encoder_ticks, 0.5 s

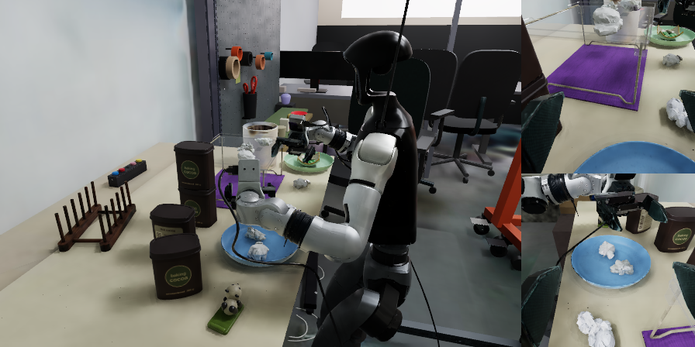R joints -23 -44 0 -21 38 29 68, 230 -42 171, 4 99 -16, 100 -4 4, 85. L joints -17 43 8 -8 -34 18 -68, 286 109 140, 33 -93 -16, -94 -33 -1, 85. Camera -10 859 506, 31 -87 -38, -94 -34 0
1790,1550,2051,1812,2481,2376,2818,85,1851,2540,2142,1960,1657,2254,1278,85

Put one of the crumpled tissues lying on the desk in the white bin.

1829,1491,2122,1850,2364,2286,2911,85,1851,2540,2142,1960,1657,2254,1278,85
